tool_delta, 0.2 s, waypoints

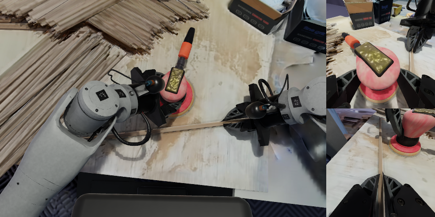R 157 805 139, -70 71 -8, -12 0 99, 11. L 29 771 217, 66 67 34, 46 0 -89, 64. Camera 815, 0 98 21, 100 0 0

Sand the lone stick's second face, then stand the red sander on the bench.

R501500499501500500540 L498501499499499500518
